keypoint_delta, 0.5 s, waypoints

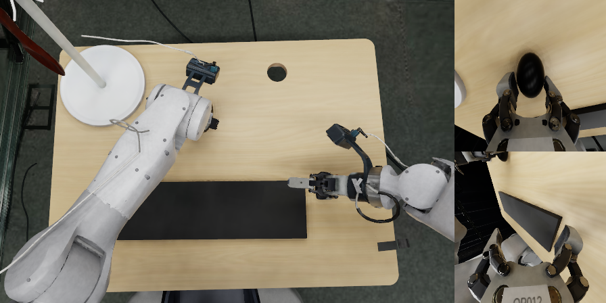R 151 799 79, -78 62 10, 62 78 1, 111. L -73 858 243, 8 97 23, 94 0 -33, 54. Camera 873, -1 98 19, 100 1 0

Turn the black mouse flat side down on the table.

R500500501502503499496496500 L500500500494500502506500498
